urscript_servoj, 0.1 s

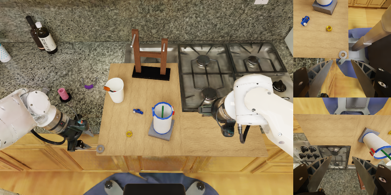R joints 89 -34 -56 -122 14 -43 69, 377 -212 244, 43 0 -90, -1 100 0, 59. L joints -78 -56 105 -109 -75 -14 -60, 320 259 92, -2 -42 -91, -100 -3 4, 49. Camera -3 -2 877, 57 4 -82, 3 -100 -3
servoj([1.5535, -0.5990, -0.9811, -2.1288, 0.2409, -0.7562, 1.2111]) # right
rq_move(78) # right
servoj([-1.3672, -0.9817, 1.8255, -1.8944, -1.3144, -0.2407, -1.0424]) # left
rq_move(108) # left

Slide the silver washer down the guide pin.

servoj([1.5535, -0.6010, -0.9811, -2.1288, 0.2409, -0.7562, 1.2111]) # right
rq_move(76) # right
servoj([-1.3576, -0.9632, 1.8351, -1.8804, -1.2939, -0.2681, -1.0499]) # left
rq_move(105) # left
